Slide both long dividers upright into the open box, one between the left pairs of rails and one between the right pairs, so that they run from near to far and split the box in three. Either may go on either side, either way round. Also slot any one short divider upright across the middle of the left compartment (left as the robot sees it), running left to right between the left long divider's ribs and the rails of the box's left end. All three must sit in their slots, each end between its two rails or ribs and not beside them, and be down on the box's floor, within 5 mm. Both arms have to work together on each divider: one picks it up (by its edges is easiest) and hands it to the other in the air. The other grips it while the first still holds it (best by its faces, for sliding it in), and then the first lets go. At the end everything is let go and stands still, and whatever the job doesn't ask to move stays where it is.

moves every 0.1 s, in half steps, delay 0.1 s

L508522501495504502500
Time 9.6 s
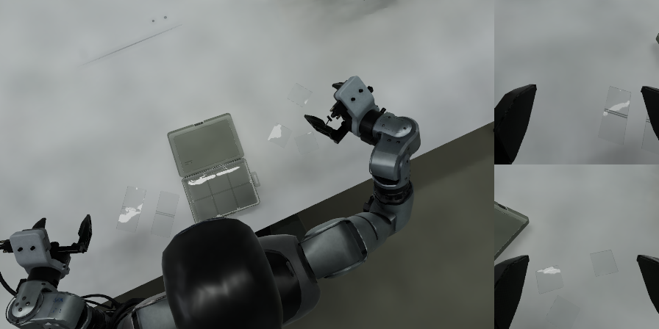C584 R536668300439559553568505573082e567663244 L411671243497560580600497506082e434669186

L516546503488510502500
L525566502483516504483
L529572499482518505483
L529572499483518504489e526506474
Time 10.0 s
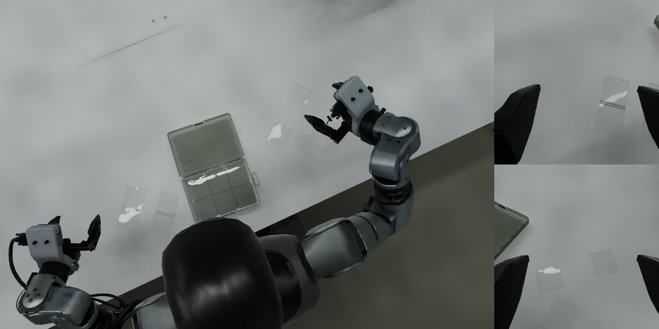C584 R536668300439559553568505573082e567663244 L414680243502565576600497500071e437671185

L529572497485518504500e524502474
L538570499486520503500
L538564499488520503500
L526542500490514502500
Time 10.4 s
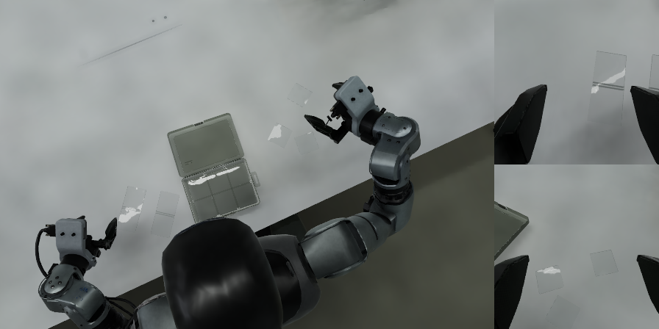C584 R536668300439560553568505573082e567663244 L419691242507572569600498492065e442672181

L518536499492510503500
L517532496494508504500
L518534495494508504500
L514526497497508503500
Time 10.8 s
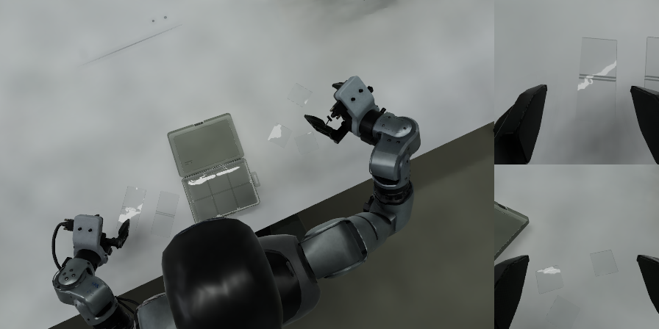C584 R536668300439560553568505573082e567663244 L424700241513576564599497484065e444673179

L510522498497506503500
L508518497497504503500
L507514499497504503500
L507512499
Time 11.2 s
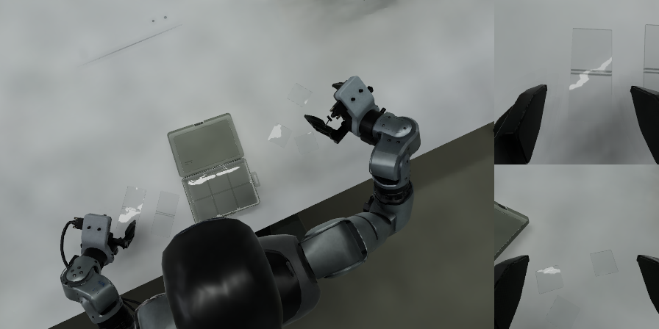C584 R536668300439560553568505573082e567663244 L426703241514577562598498481065e446673178

L505512498497504501500
L505512498
L503510497
L503506499
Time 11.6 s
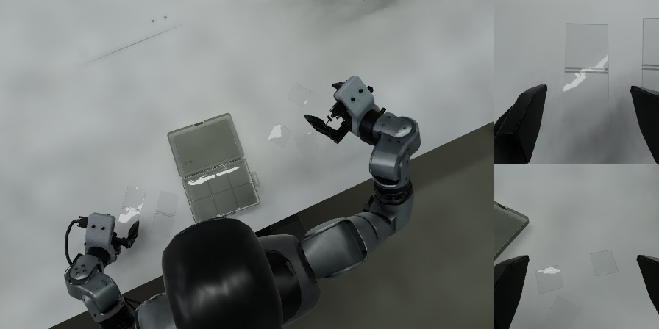C584 R536668300439560553568505573082e567663244 L427705241515578560598497478065e446673178

hold
hold
hold
hold
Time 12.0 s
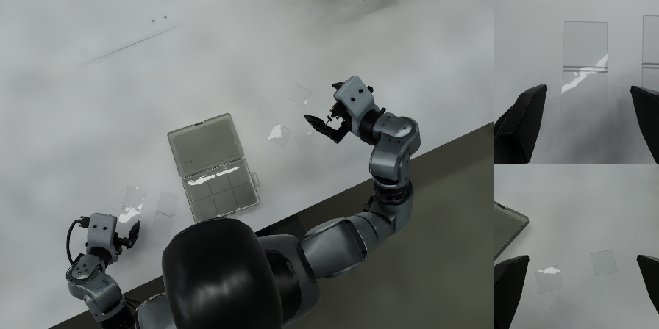C584 R536668300439560553568505573082e567663244 L427706240515578560598498478065e447673178

L499512497
L497524497
L499522497
L499520497
L499520497
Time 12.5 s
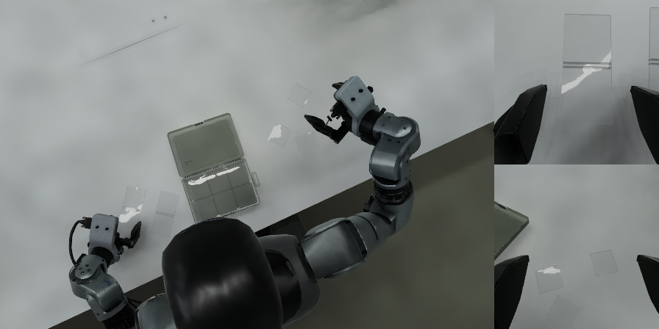C584 R536668300439560553568505573082e567663244 L427709240515578560598498478065e448674177

L500522496
L499514497
L501512498
L500512500
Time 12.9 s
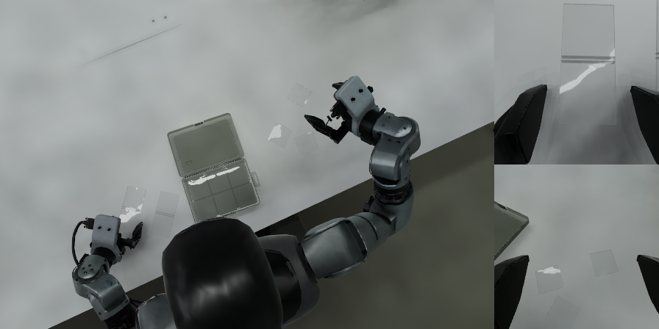C584 R536668300439560553568505573082e567663244 L427712240515578560598498478065e449674177

L500514500
L500512500
L502510501
L502508501
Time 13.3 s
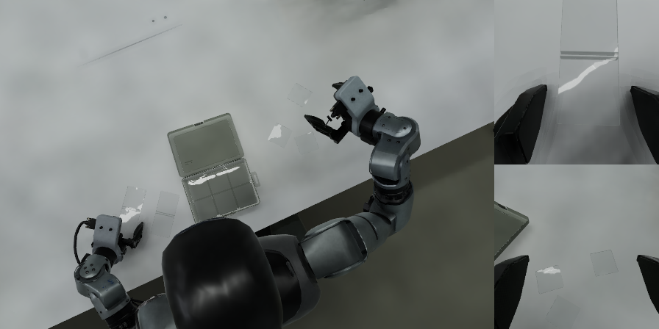C584 R536668300439560553568505573082e567663244 L427714239515579560598498478065e450674177

L501506503
L500504500497500501471
L500504500498500499471
L503504499498500499482
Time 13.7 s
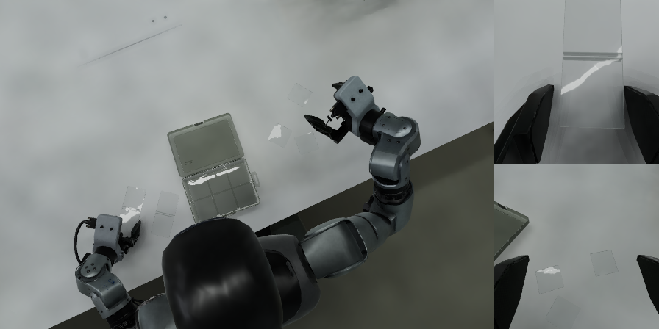C584 R536668300439560553568505573082e567663244 L426715240514578561598500478050e450675178

L503504497499500497490
L503504497499500497490
L503504497499500497490
L503504499
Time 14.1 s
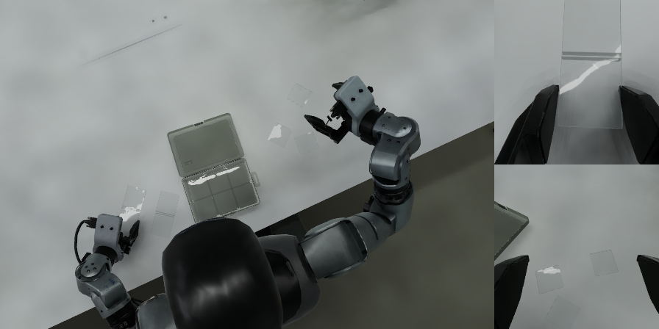C584 R536668300439560553568505573082e567663244 L426715240514578561598500478046e450675178

L503504499
L503504497
L502502496
hold
L502502496
L503502497
L503502497
L503486497
L503470499
R477502499505486493500 L509466508501502492490
R455506498510472487500 L514466523507504488490
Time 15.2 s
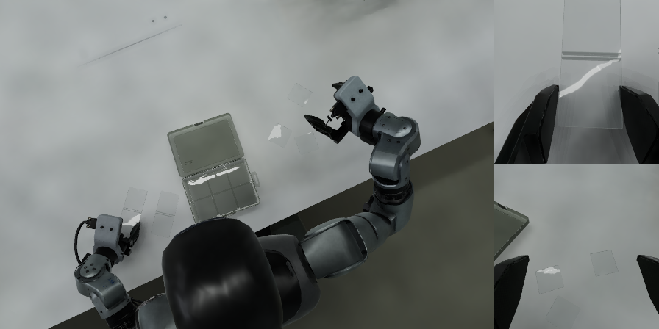C584 R536669300439560552568505573082e567663244 L428713239516579559598497478046e449674178

R436508496514460482460 L520472528510504482490
R433506495516456483460e504486515 L522472529511504481490
R431506492516456483460e506482516 L524474530509504480490
R429506489515454485476 L524474530510506478490
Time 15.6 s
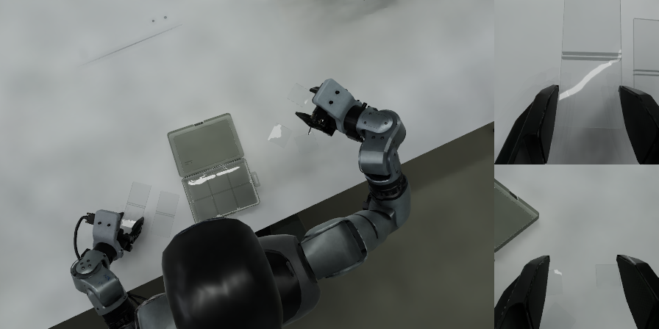C584 R527670300435562544551492586044e567662246 L431710243525575561596487476046e447675180

R433508489514456487488 L525476528508506477490
R436506487517456486500 L528480527508506477490
R438506486517458486500 L528480525507506479490
R439504485520458485500 L528480525507506479490
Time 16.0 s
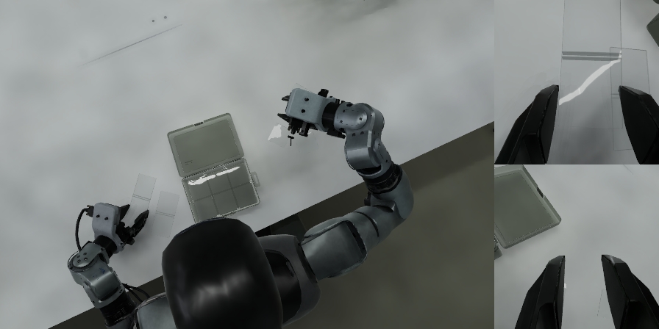C584 R515671297431565532526481595026e567660250 L436706247536569563593475474046e445676184

R442506484520458485500 L530478526506506476490
R444506484520458485500 L529478528506506476490
R444506483519458486500 L529478528506504476490
R447506481521460487500 L530480526506504476490
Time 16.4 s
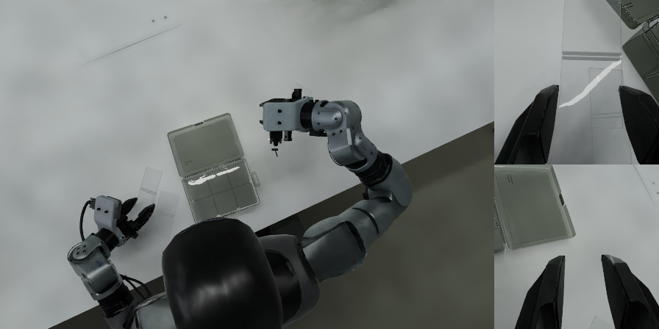C584 R505672294430568521499469595026e565658255 L440704251547562563588463471046e444677188

R448506480521460487500 L530478526506506476490
R450506480522460485500 L530478526506506476490
R450506479522460485500 L530476526506506476490
R453508478522460485500 L531476524506506476490e489500519
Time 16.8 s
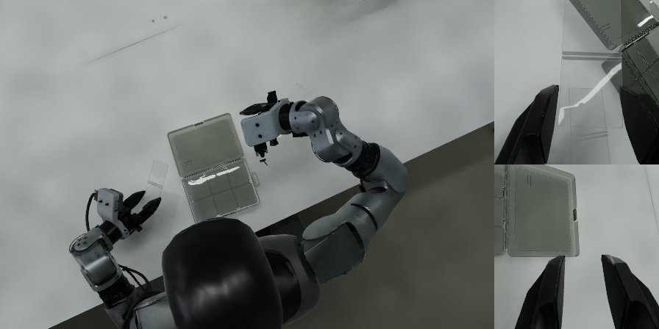C584 R496673291431571512474459587026e562656260 L445701255556554563582452468046e443678192

R455508478523460488500 L531476524506506476490e489498519
R455506478523460488500 L530474526506508476490
R456506477523460488500 L529472528506506476490
R456504475523460486500 L530474526506506476490
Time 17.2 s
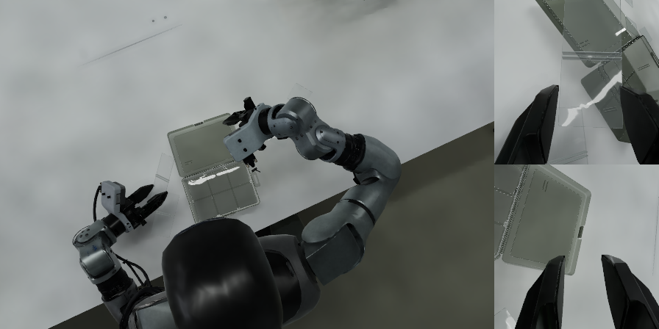C584 R488675287434575505451452572026e558654265 L450698258565545561573441465046e442679195

R458506475525460487500 L532472522506506476490
R458506475525460487500 L530472522505508478490
R458506475524462489500 L530472522505508478490
R458504475524462489500 L530472522506508476490
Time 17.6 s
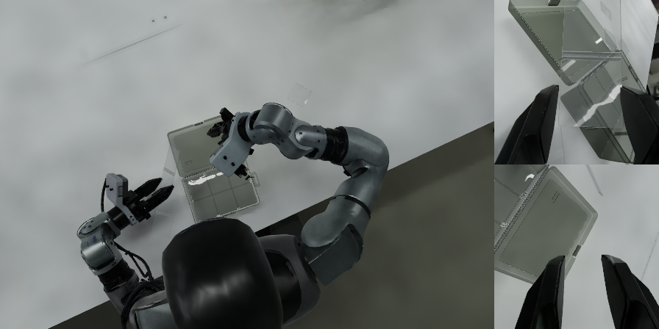C584 R481676282439580501432448551026e552653270 L455695262572535560564432463046e443680199

R473502486518476493500 L521478516505506485490
R477502488517478492500e477480518 L520480515504506486490
R477498488516478494500e477476518 L520480515504506486490
R473496486518476495500 L521478516505506485490e493496512
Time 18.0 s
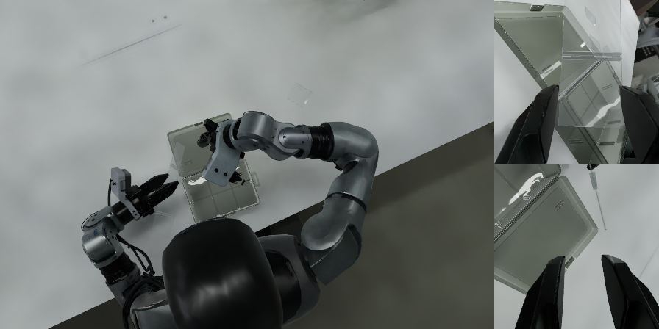C584 R476677279444583500421447533026e547651273 L459693264577528558555426462046e443680202

R482498490511484496500 L514482513504504491490e491496507
R483496495510488498500 L513482510506504492490
R484494497510490498500 L512482512508504492490
R483492495512488498500 L512482512507504494490
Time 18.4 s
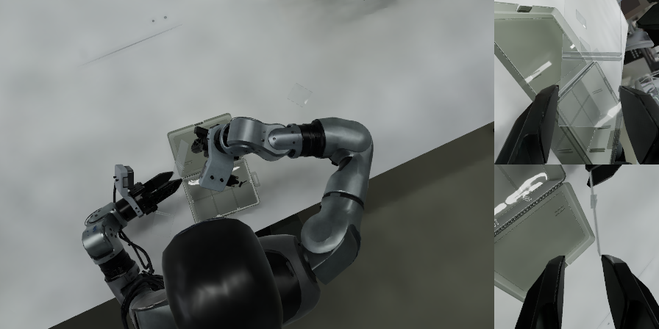C584 R474678277447585499417449522026e544649275 L461692264579524556550422462046e443680203

R485492495512488498500 L512482514507504494490
R483492495512488498500e484480511 L512482512505504493490
R483492495512488498500e484478511 L512484512505504493490
R486492498508492501500 L509484508505504493490
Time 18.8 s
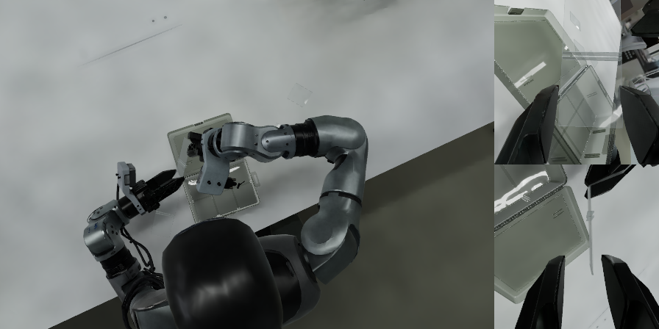C584 R472678275449586500414450512026e541648276 L463691266581520555546420461046e443680204

R492494499 L507486509506502496490
R491490501 L503486508507502499490
R493490501 L503486508506502501490
R493490501 L501486507506502501490
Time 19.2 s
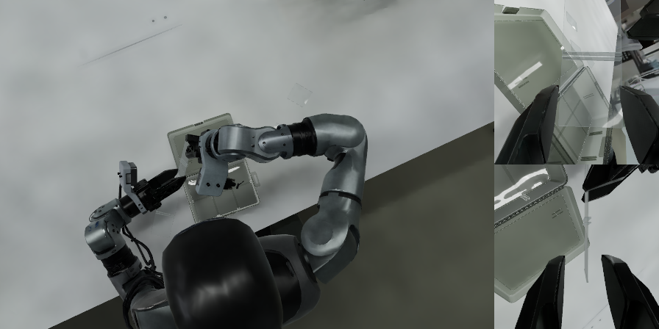C584 R471679275450587500414450510026e540647277 L464691266582518555544419461046e444680205

R493488501 L501486507506502501490
R493490501 L500490504
R495492502 L501494503
R497494503
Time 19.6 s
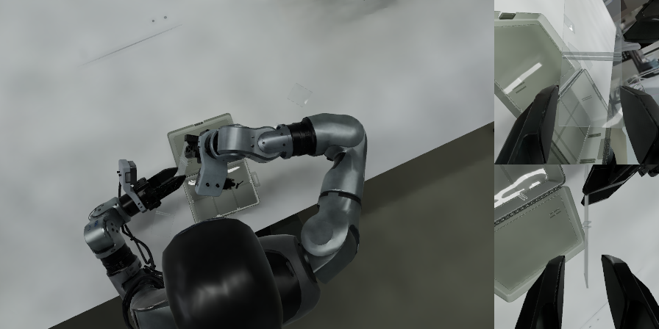C584 R470678275449586501414450509026e540646277 L464689266582517555544420459046e443680205

R497496501
R499498502
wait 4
R491510501502498501494
R484520502501496503494
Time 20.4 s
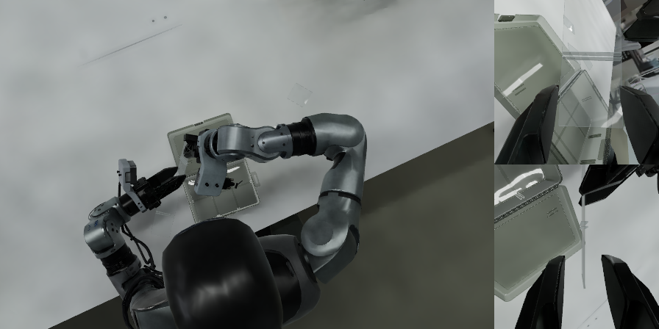C584 R470677275448586501415448509025e540646277 L464689267582517555544420459046e443680205

R484526502
R488528502502498501495
R492526499501498498495
R494524499
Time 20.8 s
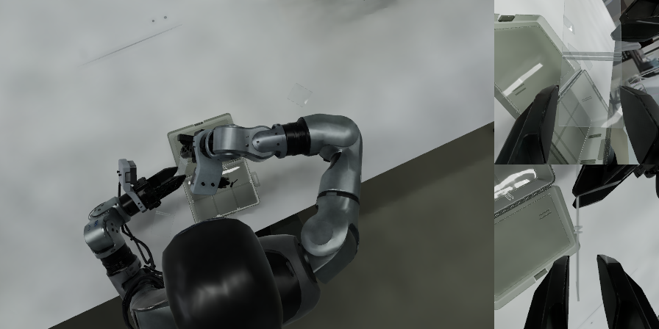C584 R467680275447584501416447507018e538648277 L464689267582517555544420459046e443680205

R494520499
R494520499
R496518498
R499514497501500498495
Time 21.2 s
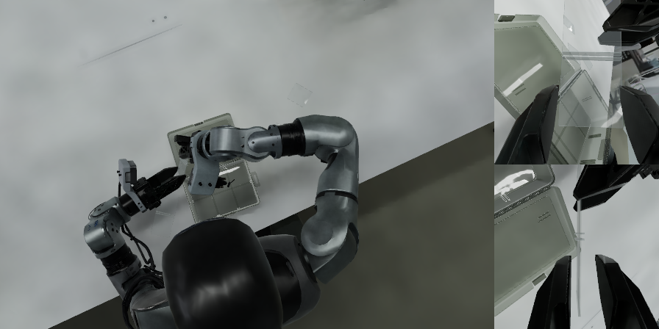C584 R466683275447585501415447506017e537649277 L464689267582517555544420459046e443680206

R499512497501500498495
R500510496498500499485
R502510496498500499487
R500504496
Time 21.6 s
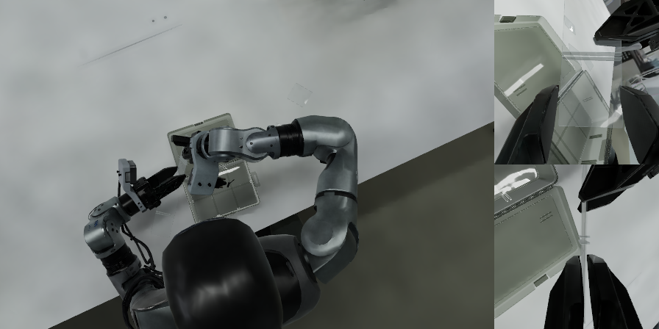C584 R466684276448585501415448506003e536649277 L464689267582518555545421459046e443680206

R497502497
R497502497
R497502497
R497502497
R497502497
R497502497
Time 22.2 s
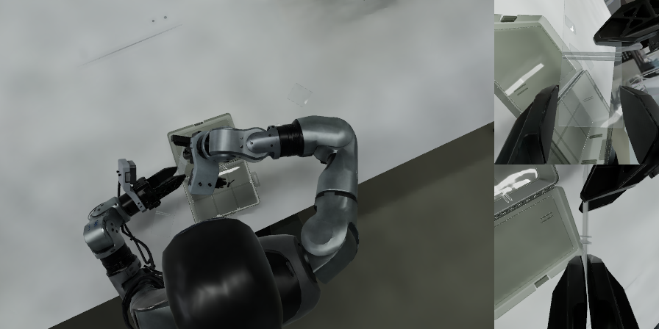C584 R466684275448585501415448507001e537650277 L464689267582518555545421459046e443680205

hold
L500500500501500498514
L500498500501500498513
L500500500500500500509
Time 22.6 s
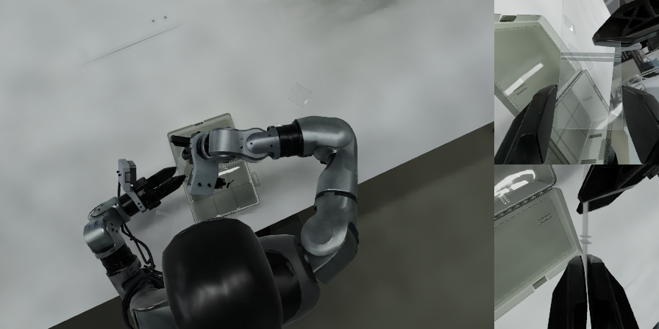C584 R465684275446584501416446506001e536650277 L464689267582517554544420458053e443680205

R507504503 L495506502
R507504503 L495504502
R506502502 L496502500
L477498488
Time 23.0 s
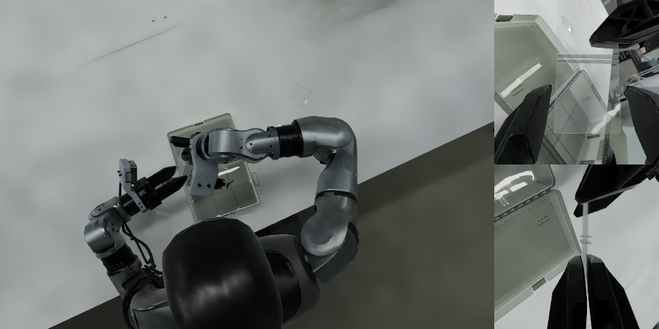C584 R465685275447585501416447506002e536650277 L464689267582517554544420458058e443680205

L457492473
R510496491496492489499 L449502463501494513500
R522492485491482481499 L455514463502490527500
R523490477487478475499 L467522466503488538507
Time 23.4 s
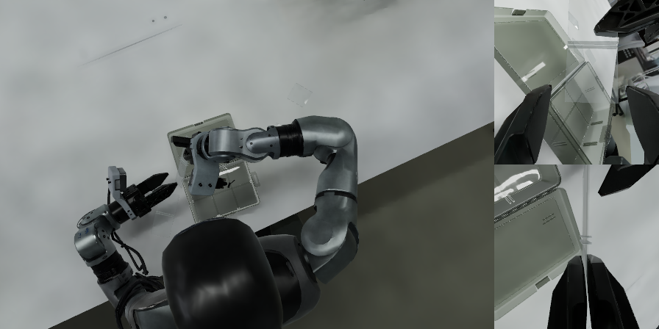C584 R466685275450587499413450505002e536649277 L458689262581521555548422460058e440678201

R519492476486478477499 L470526469501488544507
R514494473486478477499 L475528467500490546500e503490447
R512498472484478478499 L477528468499490548500e505488448
R510500472484478478499e473470508 L481528468500492546500
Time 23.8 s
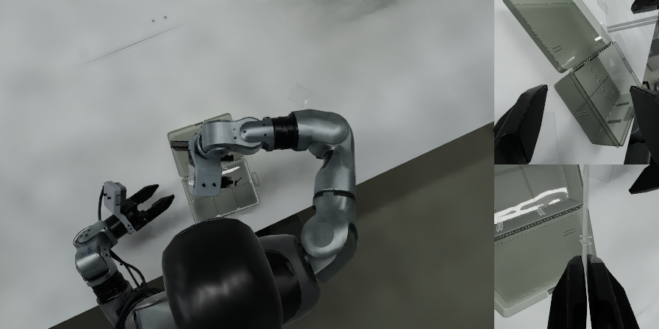C584 R470684271464593487407464496002e533646278 L454694256570540559568436464064e441677192

R512504472482480477499e471468507 L485524469501492544500
R512506472482480475499 L481526468499490548500
R511510470482482475499 L481526468498490549500
R511508470484482476499 L482524466496490549500
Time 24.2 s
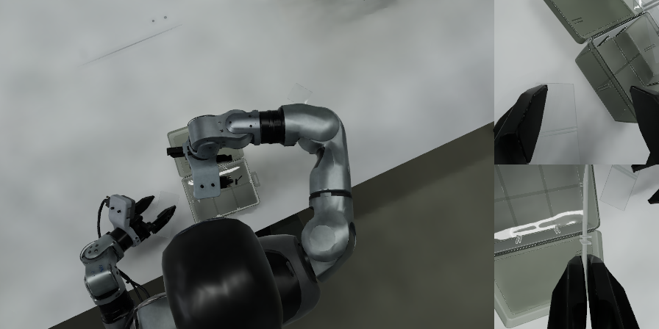C584 R472685266480595475404476487002e528641279 L452699250555557561583455467064e444675184

R512508472484482476499e463478499 L481524463497492547500
R512508472485482474499e460474498 L484522461495492546500
R513512475487482475499 L485520463494492543500
R511510481488488482499 L489512476495494531500
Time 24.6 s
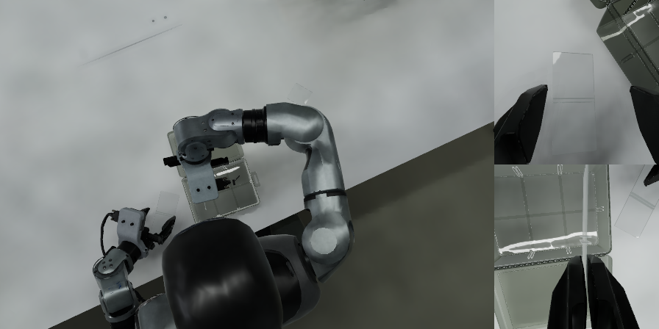C584 R473686262497594467403489477002e522639279 L450703243535570562593478472064e448672176

R508508486491492485499 L490512478495494526500
R507504490494492489499e477480497 L491512476495494522500
R506504487494492489499e476474496 L492512473493494521500
R505504489494494489499 L492510477495494517500
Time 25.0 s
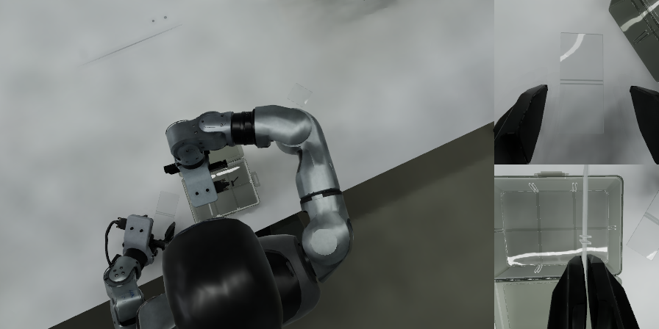C584 R475688259509593463404497471002e518639278 L449705239523576561597491476064e451670171

R504508486493496491499 L493508482495496515500
R501502494496498494499 L496506485497496512500
R500502500e490480498 L499502491499500508500
R498506499e490476498 L506500496
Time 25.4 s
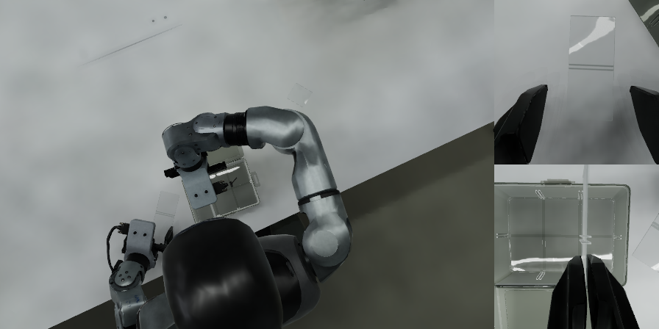C584 R476690258514591461405501468002e515637277 L447706237514579560598499478064e452667169

R498510499 L505500498
R499510497 L502500494
R496502498 L502502494
L502500496
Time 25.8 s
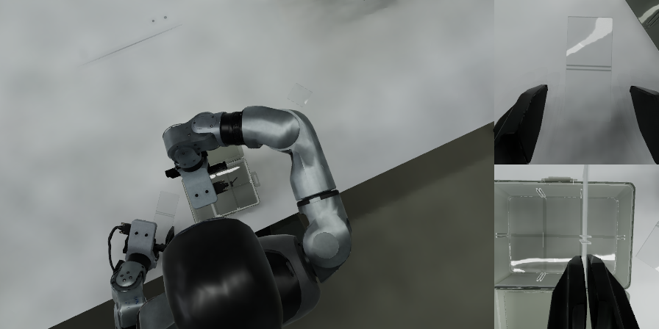C584 R476691258515591461405502468002e514635277 L447706237514579560598499478064e451666168

R496498500
R496498498
R496498498
R498496499
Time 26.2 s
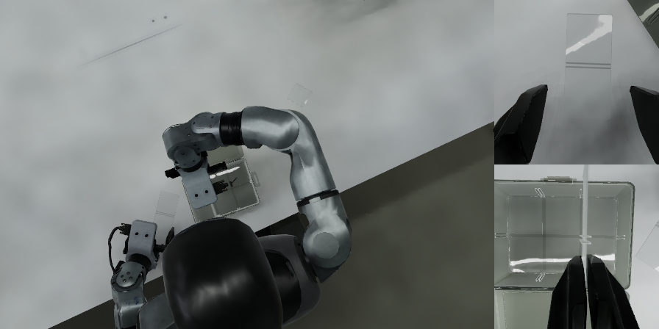C584 R476692258515591461405502468002e513635277 L447707236514579560598499478064e451666168

hold
hold
L502496501
L502496501
